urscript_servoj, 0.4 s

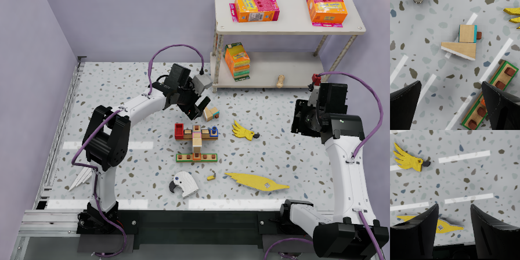R joints -4 62 68 -58 0 3, 257 -327 226, 61 -6 -79, -14 -99 -3, 44. L joints -30 116 89 -22 16 19, 425 14 95, 39 -56 -73, -82 -57 0, 86. Camera -170 15 961, 49 0 -87, 0 -100 1
servoj([-0.0756, 1.0874, 1.1940, -1.0115, 0.0003, 0.0567]) # right
rq_move(126) # right
servoj([-0.5311, 2.0332, 1.5537, -0.3839, 0.2863, 0.3337]) # left
rq_move(3) # left

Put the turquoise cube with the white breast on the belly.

servoj([-0.0911, 1.0972, 1.1600, -0.9268, 0.0189, 0.0203]) # right
rq_move(123) # right
servoj([-0.5453, 2.0527, 1.5839, -0.3747, 0.3185, 0.3455]) # left
